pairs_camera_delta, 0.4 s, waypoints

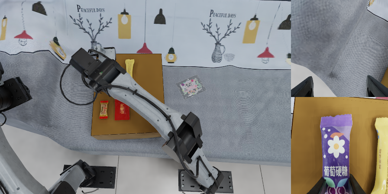R -126 -77 701, -4 -18 98, 100 -9 2, 23. L -382 -8 552, -24 -12 96, 88 -45 17, 60. Camera 806, 0 -34 -94

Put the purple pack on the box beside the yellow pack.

R: position x=-8 y=-16 z=+3 rotation rx=+5.4 ry=+0.8 rz=+3.8 grip=-5 | L: position x=+0 y=+0 z=+0 rotation rx=+0.0 ry=+0.1 rz=+0.0 grip=+1
